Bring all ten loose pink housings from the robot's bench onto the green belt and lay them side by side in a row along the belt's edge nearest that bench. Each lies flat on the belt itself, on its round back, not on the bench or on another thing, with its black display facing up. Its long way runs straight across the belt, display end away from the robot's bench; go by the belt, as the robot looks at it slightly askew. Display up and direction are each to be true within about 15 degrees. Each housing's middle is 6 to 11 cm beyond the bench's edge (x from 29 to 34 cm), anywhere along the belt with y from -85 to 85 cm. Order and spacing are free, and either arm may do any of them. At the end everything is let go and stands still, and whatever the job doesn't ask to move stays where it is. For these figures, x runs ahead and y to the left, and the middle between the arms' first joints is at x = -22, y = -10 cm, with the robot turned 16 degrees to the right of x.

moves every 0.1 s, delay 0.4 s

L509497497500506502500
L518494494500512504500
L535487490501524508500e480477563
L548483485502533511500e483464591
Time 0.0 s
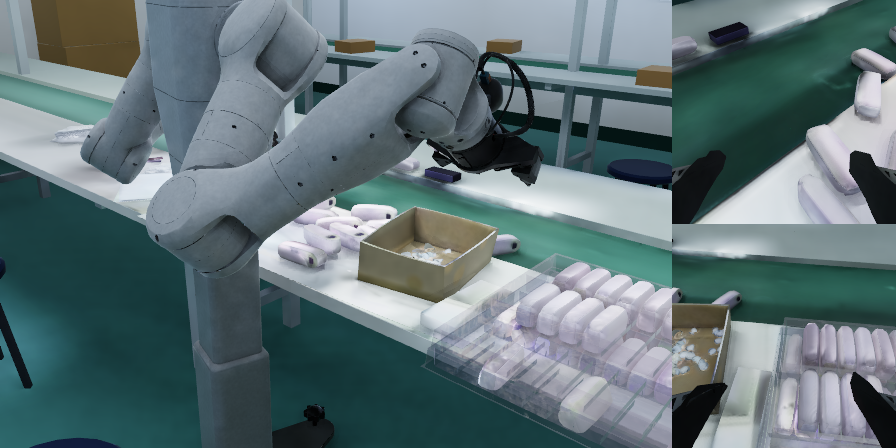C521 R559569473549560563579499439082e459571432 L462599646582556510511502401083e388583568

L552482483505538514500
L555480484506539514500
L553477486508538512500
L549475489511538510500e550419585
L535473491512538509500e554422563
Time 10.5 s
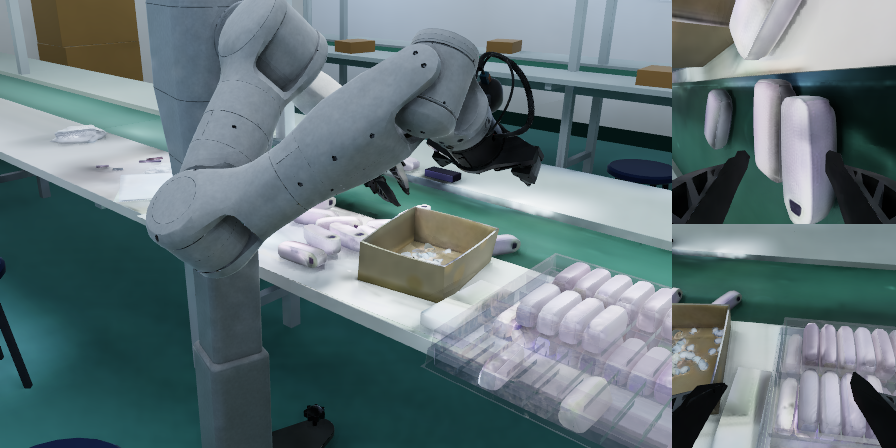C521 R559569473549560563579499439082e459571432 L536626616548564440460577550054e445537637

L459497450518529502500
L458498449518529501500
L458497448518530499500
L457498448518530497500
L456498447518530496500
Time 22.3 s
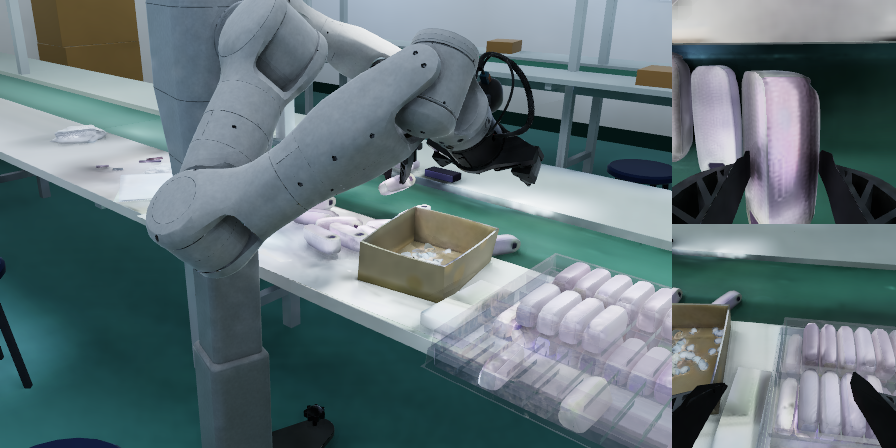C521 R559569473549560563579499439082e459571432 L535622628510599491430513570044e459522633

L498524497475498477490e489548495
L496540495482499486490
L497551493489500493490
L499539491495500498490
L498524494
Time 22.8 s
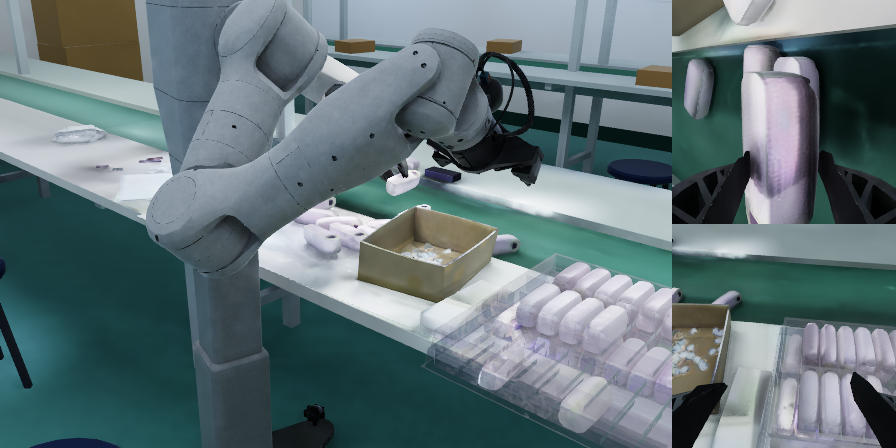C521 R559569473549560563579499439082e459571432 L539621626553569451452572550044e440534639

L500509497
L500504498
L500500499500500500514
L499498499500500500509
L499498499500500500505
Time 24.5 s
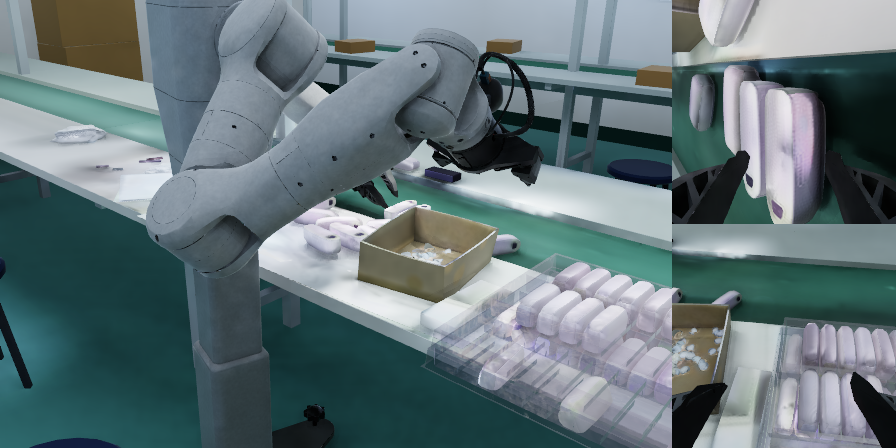C521 R559569473549560563579499439082e459571432 L531630626554562443457578544053e440542637

L468496480525524510500
L468497480526524509500e507476499
L469497479527524506500e509476499
L469497479528524504500
L468498478528524501500
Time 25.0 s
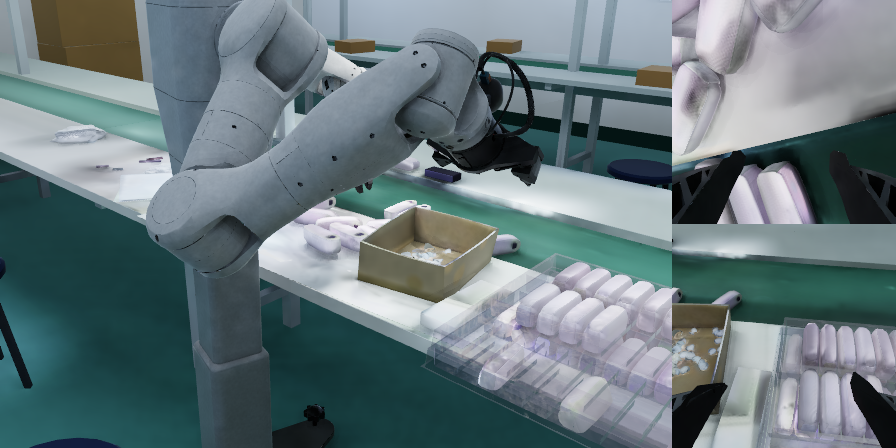C521 R559569473549560563579499439082e459571432 L513623619515592464466539585058e434526640

L467499477528524500500
L467500478526523498500
L468501478524523497500
L474503481517517498500
L481504484510512499500
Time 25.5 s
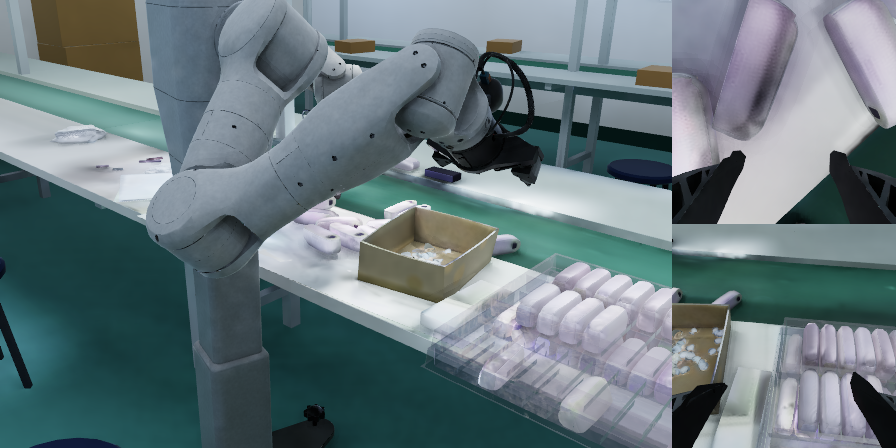C521 R559569473549560563579499439082e459571432 L497622611502599514504486599058e440518639

L490503493505506500500e521499492
L494503495e513495495
hold
hold
hold
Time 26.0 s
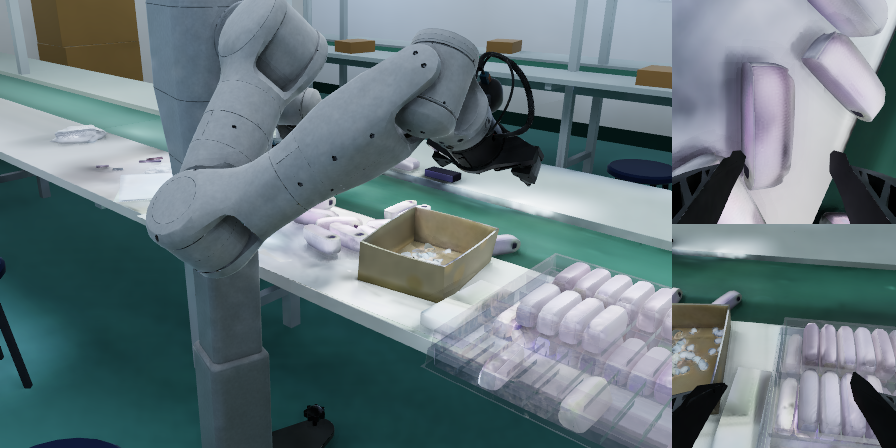C521 R559569473549560563579499439082e459571432 L486622604515589544528453584058e453520636

hold
L502510503
L503519507
L501525508
L501526508e511507495
L500520506500500500489e512502495
L501512505501501500489
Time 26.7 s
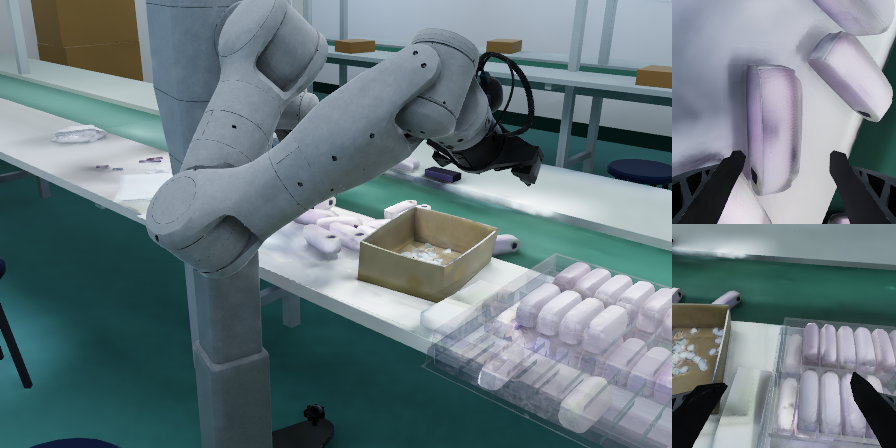C521 R559569473549560563579499439082e459571432 L486625604516588544530453583058e456520635

L500506502500501500475
L499502500500500501480
L499501500500500501487
L499501500500500500487
L499501500500500500487
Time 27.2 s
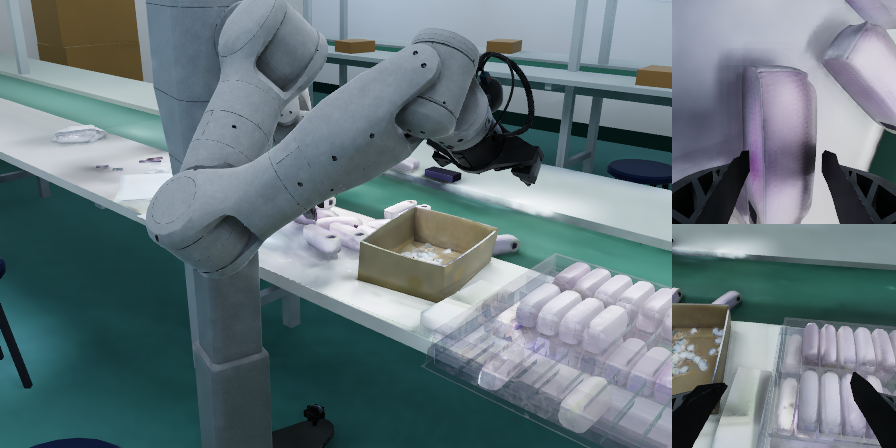C521 R559569473549560563579499439082e459571432 L487634607516588545530452583045e459523633

L499492500
L499482500
L502475500
L503475501
L503485501e499483499
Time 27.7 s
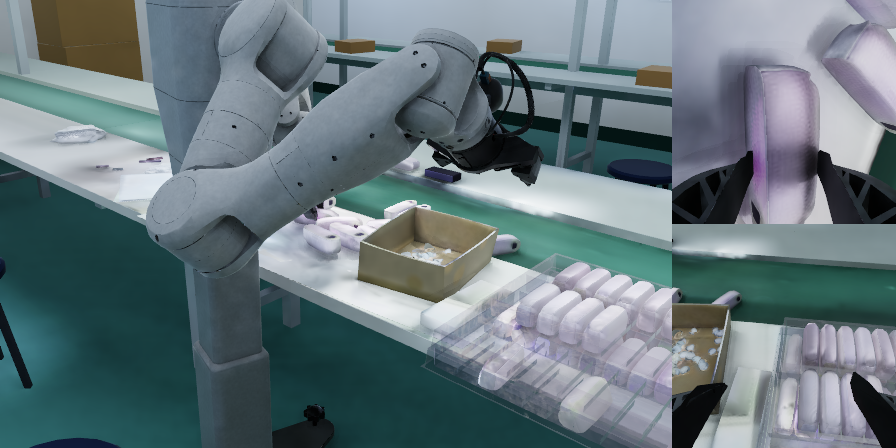C521 R559569473549560563579499439082e459571432 L487634607516588545530453583042e459522633

L503494501e503489498
L501498500
hold
hold
hold
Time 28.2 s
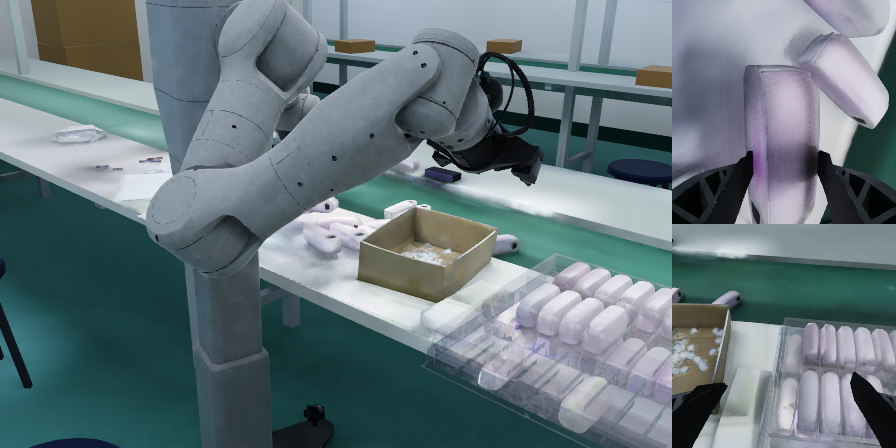C521 R559569473549560563579499439082e459571432 L487625608516588545530453583042e456515634

hold
L505497503496497501490
L511494506491493503490
L524490515483485503490
L532490520477479503490
L538490525475476501490
L536494524473475500490
L534497524472475498490
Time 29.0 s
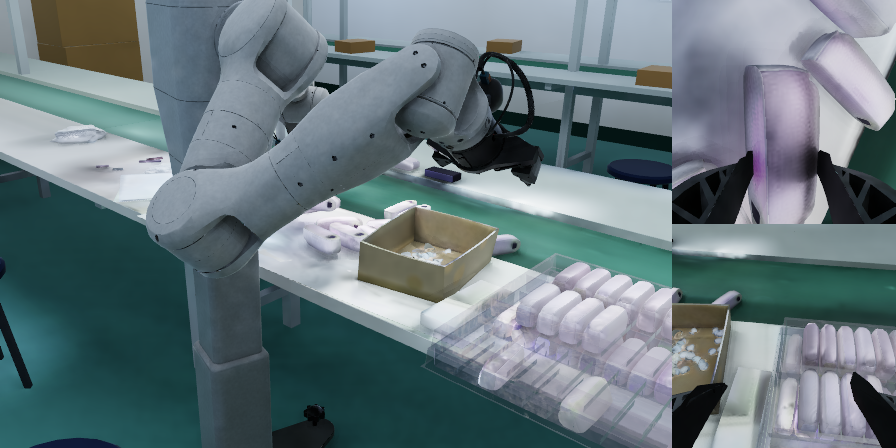C521 R559569473549560563579499439082e459571432 L488624608508593535526464590042e452512635

L532500523472475496490
L530501523472475494490
L529502523472476492490
L528504523473476490490e501521501
L527506522474476489490e504523500
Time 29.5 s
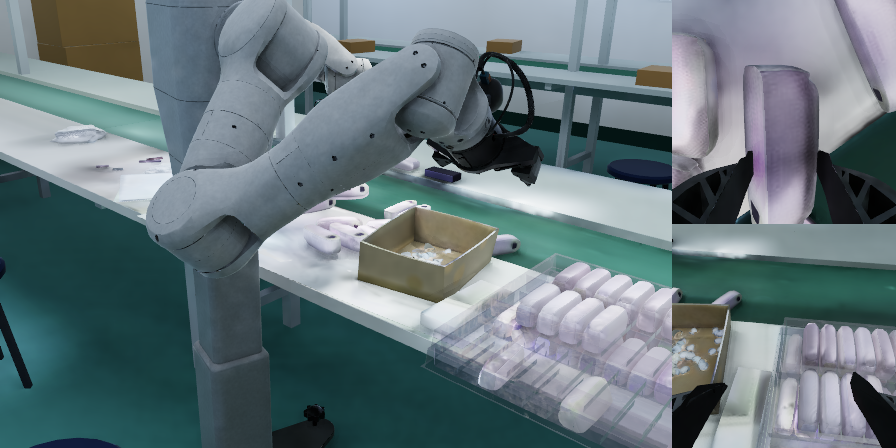C521 R559569473549560563579499439082e459571432 L506621616503599485487515598042e440513639

L527514522476477487490
L527522521477477485490
L515539514484483489490
L506553507491489494490
L501541499495495498490
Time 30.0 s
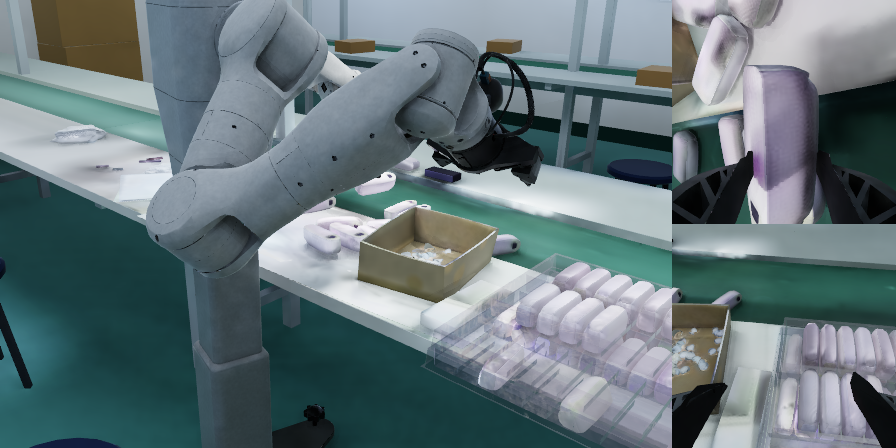C521 R559569473549560563579499439082e459571432 L524620626537576446459565564042e439525640

L497526497
L499510500
L499504500
L499499500500500500514
L499497501500500500512
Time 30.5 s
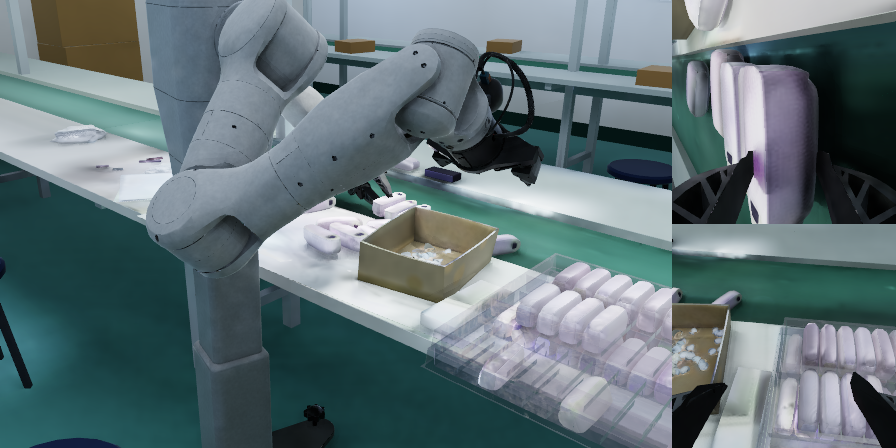C521 R559569473549560563579499439082e459571432 L531636632560556443460583539041e446543636

L500497502500500500508
L499499502
hold
hold
hold
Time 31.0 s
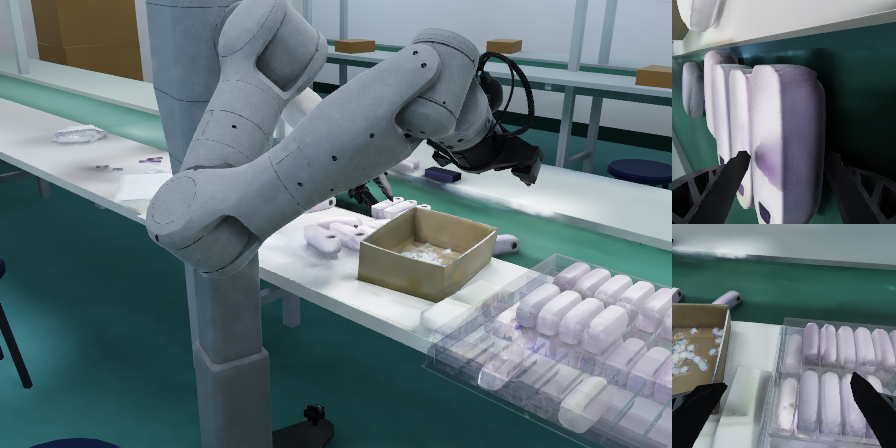C521 R559569473549560563579499439082e459571432 L531637631560556443460583539052e446545635

L495492505
L491485509
L485469502504508503500
L481457491507516506500
L487460476511524506500
L488476464515530507500
L489487456517532506500
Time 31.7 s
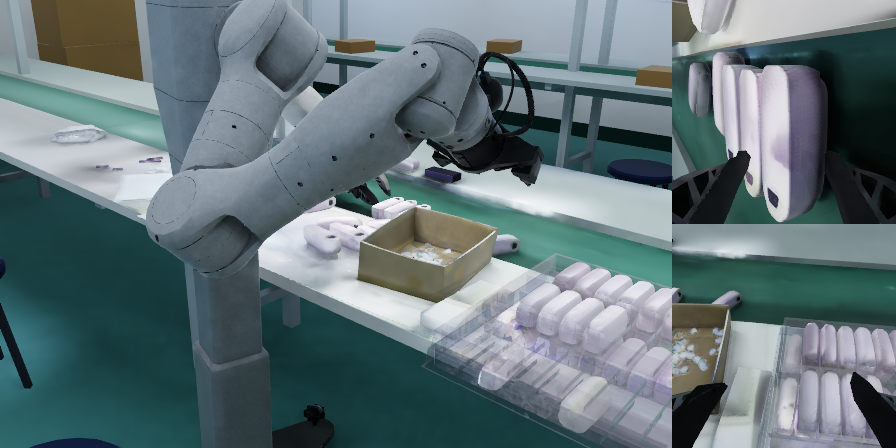C521 R559569473549560563579499439082e459571432 L526632632555560441459580543052e444539637

L489491455518532505500
L487494454518533503500
L487495453518534501500e527467489
L486496453519533499500e529465486
L486495455520533497500
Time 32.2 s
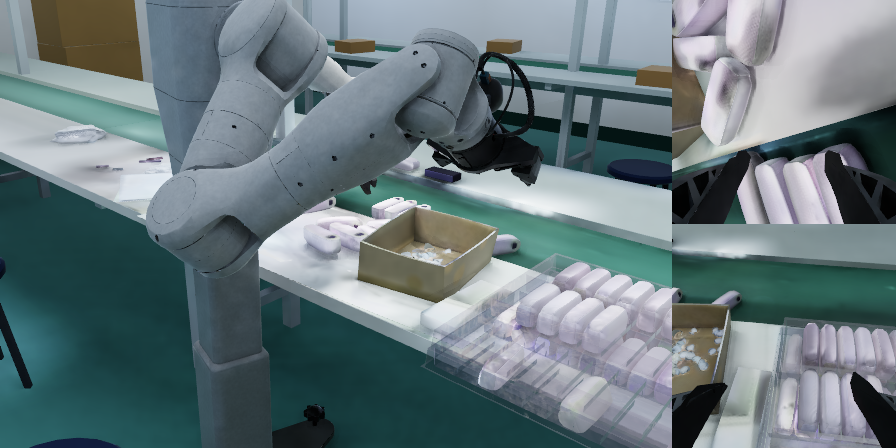C521 R559569473549560563579499439082e459571432 L517622615514581443481559579052e446523638

L485495454518533495500
L485497454517534493500
L486497455515532491500e531472473
L486497457513531490500e533471468
L488497471511523493500
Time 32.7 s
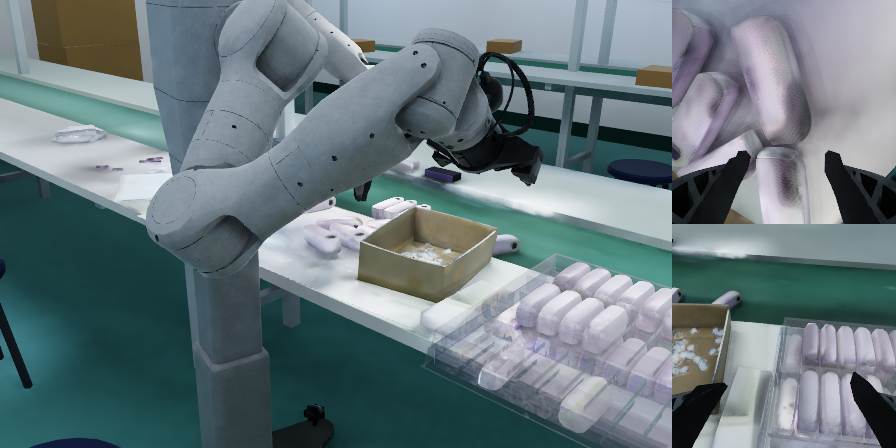C521 R559569473549560563579499439082e459571432 L510621595491595472528530591052e457510633

L491498478506516495500
L496499489502508497500
L498500496e505493492
Le504493493
hold
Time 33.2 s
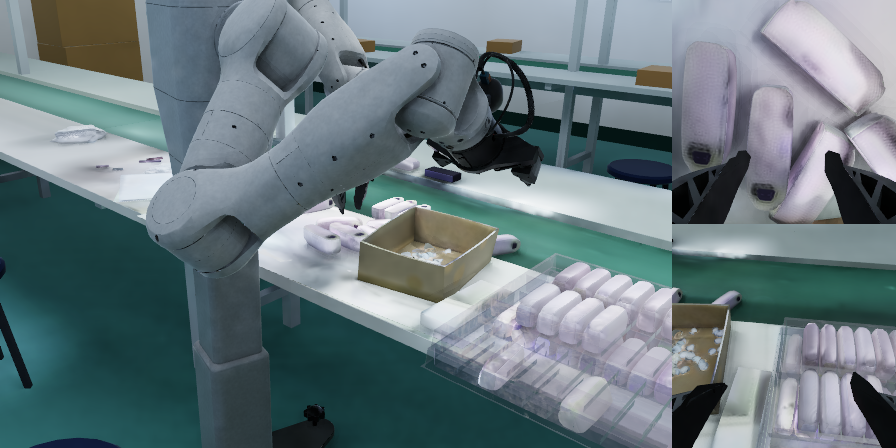C521 R559569473549560563579499439082e459571432 L505620576499600499572502570052e470499622

hold
hold
hold
L500511499
L499521499
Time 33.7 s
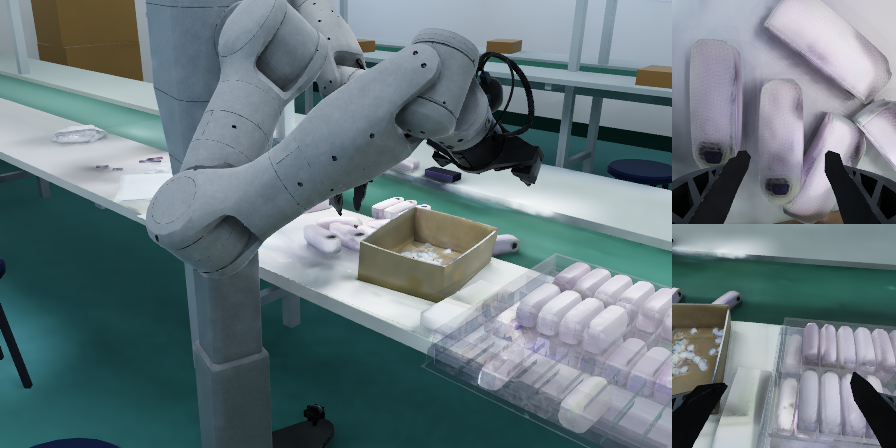C521 R559569473549560563579499439082e459571432 L504620574500600500575500566052e472498619

L497527500501501501500
L497529499e516516492
L497522499e512511492
L497514501
L500507501500501500472
L500503500500500500472
L499501500500500500484
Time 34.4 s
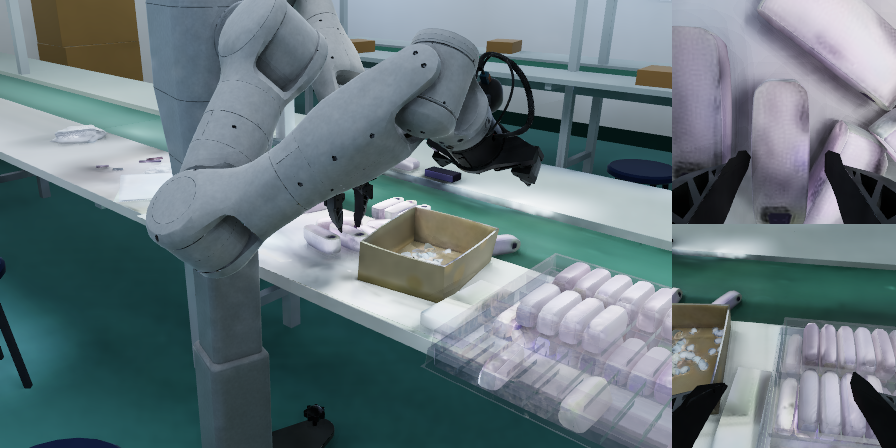C521 R559569473549560563579499439082e459571432 L504630574501600500575500566052e477503617

L499501500500500500491
L500501500500500500491
L500501500500500500491
L499491500
L499481500
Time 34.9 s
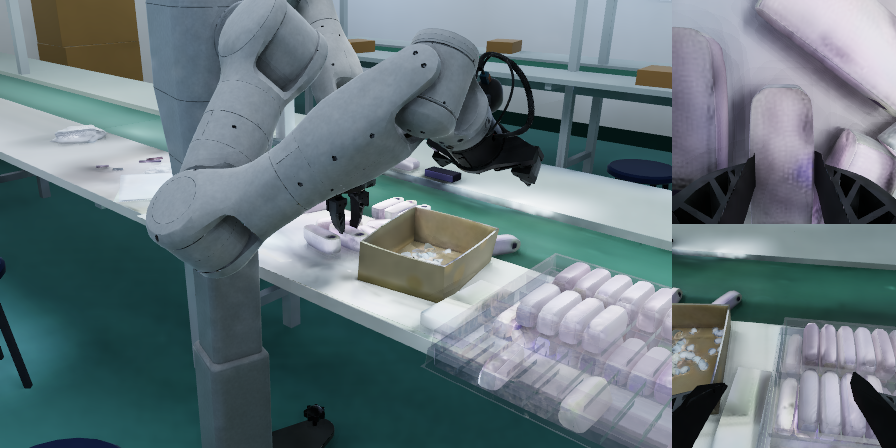C521 R559569473549560563579499439082e459571432 L504633574500600500575500566034e478505616

L502475500
L503475500
L502485501
L502494501e499492497
Le501496497
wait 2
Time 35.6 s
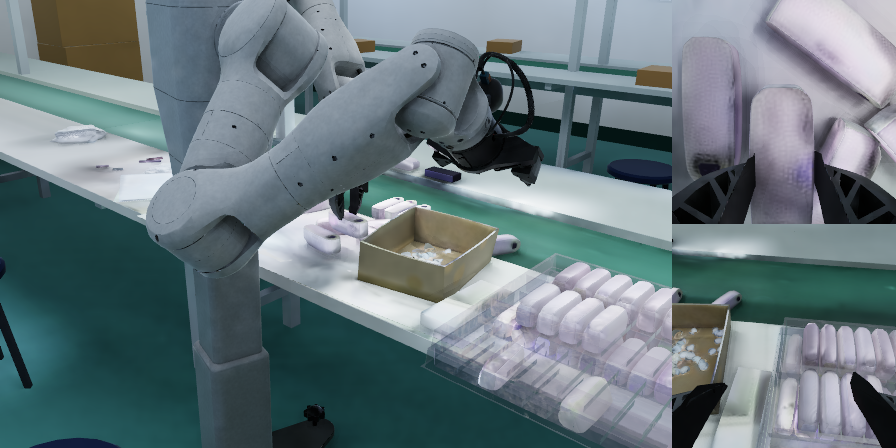C521 R559569473549560563579499439082e459571432 L503624574500600500575500566034e475499617

hold
L502493508500494500490
L504486516500488500490
L510484536500475500490
L514485550500465500490
L518491560501460499490
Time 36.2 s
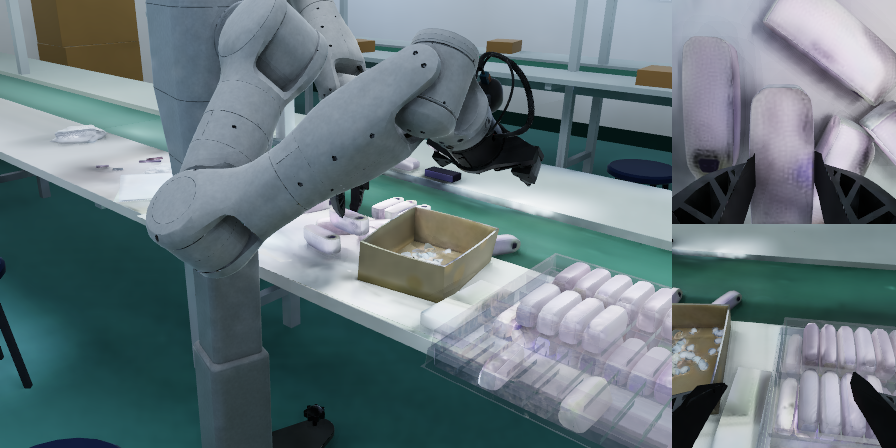C521 R559569473549560563579499439082e459571432 L504623574500600500574500567034e474497617

L518496560501460499490
L517499561501460499490
L517499561501459499490
L517500561501459499490
L516500561501460499490
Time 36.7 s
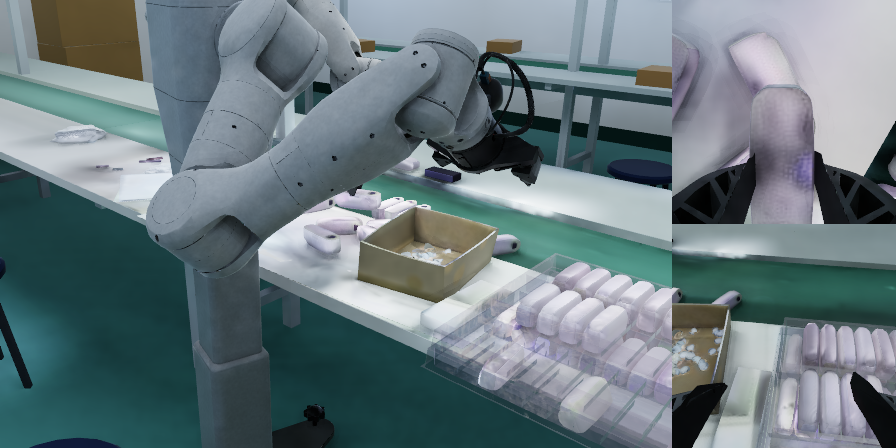C521 R559569473549560563579499439082e459571432 L509617595499600500529501596034e464494624

L514513559500461500490e501523509
L514525557500461500490e506534510
L507544535500473500490
L501556517500486501490
L497544502499494502490
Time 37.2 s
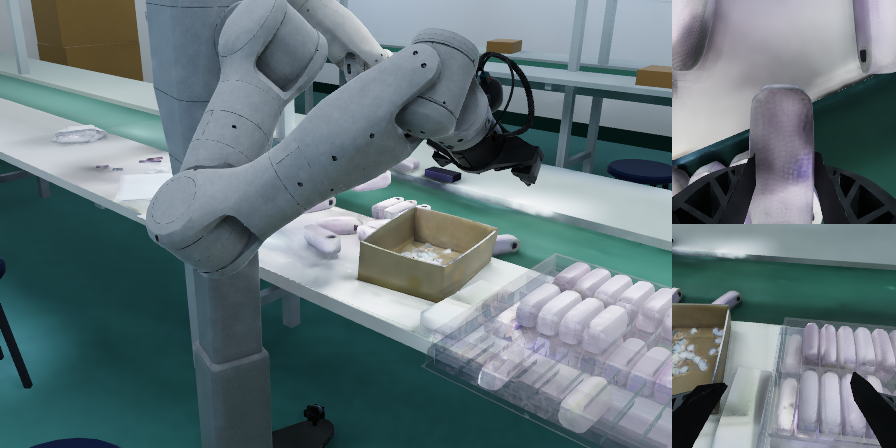C521 R559569473549560563579499439082e459571432 L517617625500600500456500590034e460498627

L497526500e504522502
L501510499e499511502
L500504500
L500501501500499500514
L500500501500499500512
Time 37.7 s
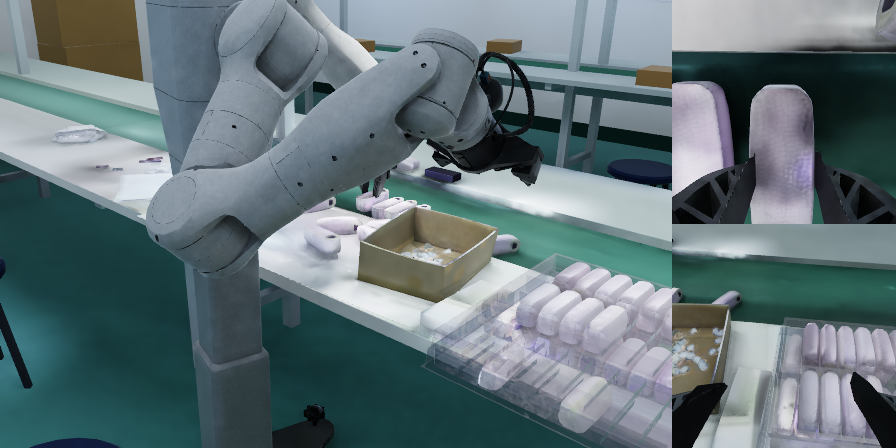C521 R559569473549560563579499439082e459571432 L520637638500600500428500570034e465514629

L500500501500500500508
hold
hold
hold
hold
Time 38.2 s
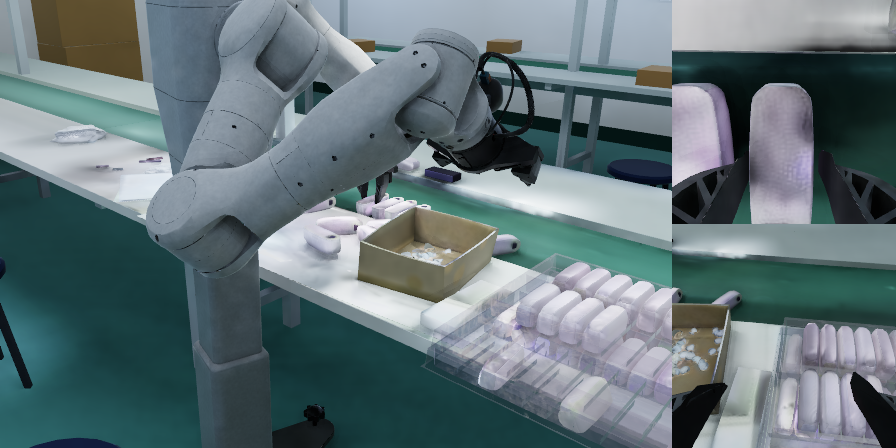C521 R559569473549560563579499439082e459571432 L520638638500600500428500569045e465515630

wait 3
L499489500
L499478499501501500500
L500464487504514500500
L499457473506526501500
L498468462508534501513
L498484459510539501513e499487496
L496495453509540500507e501496498
L496499452508539498500
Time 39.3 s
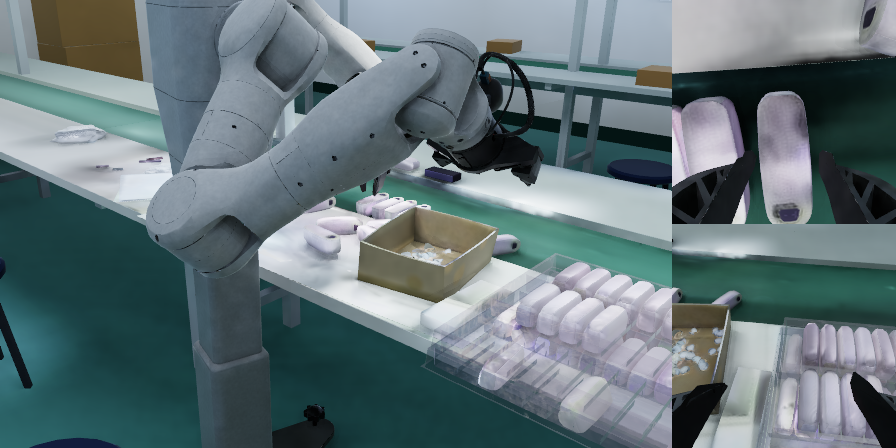C521 R559569473549560563579499439082e459571432 L519628635498600503438497578045e463509630

L494501452509539497500
L495500452508540496500
L494500453507540495500e507503497
L494501453507540494500e506506498
L492503451505540494500
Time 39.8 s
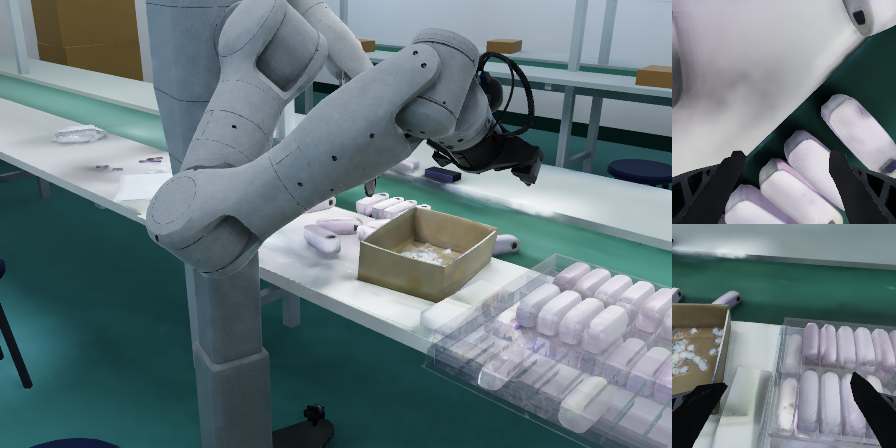C521 R559569473549560563579499439082e459571432 L517622614508598520503480598058e463502627

L491503452505540493500
L491502455503538492500
L490503456502537493500
L492502469502527495500
L494501479501519497500e506500494
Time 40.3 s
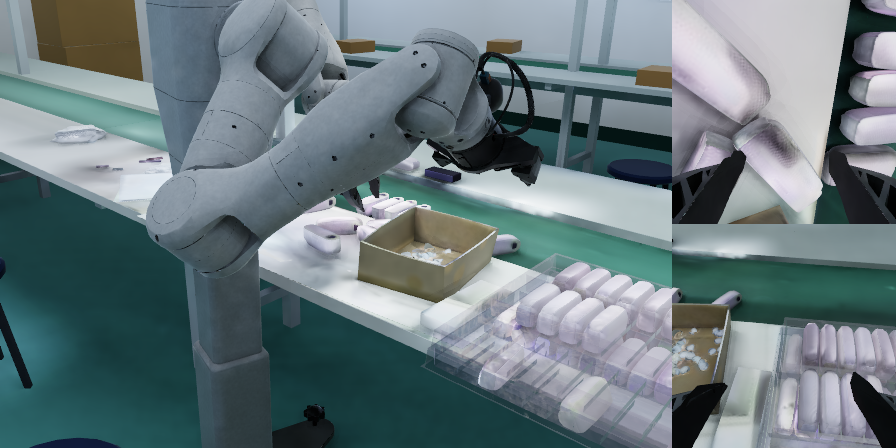C521 R559569473549560563579499439082e459571432 L517622590535592517564463567057e468502624

L497500490500510498500e501501499
L498501498
hold
hold
hold
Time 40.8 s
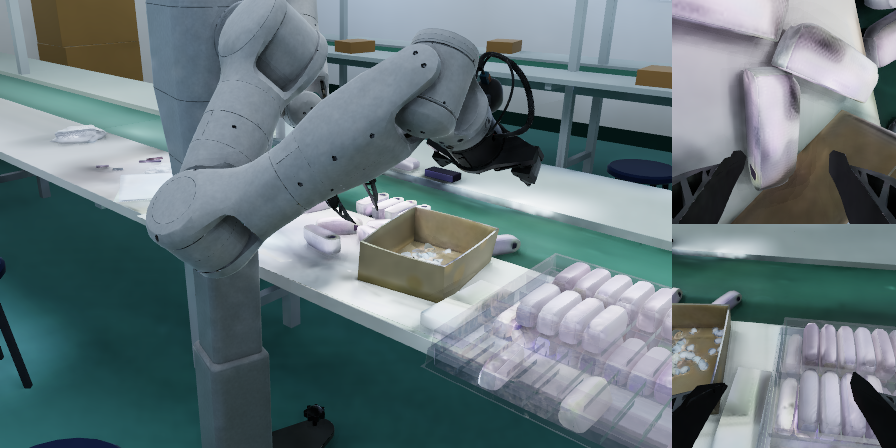C521 R559569473549560563579499439082e459571432 L514623573549587498584453527058e473501620

hold
L503509499
L507519499
L508525499
L508526498
L505520498500500501490
L503513498500500501490
L502506499500500500475
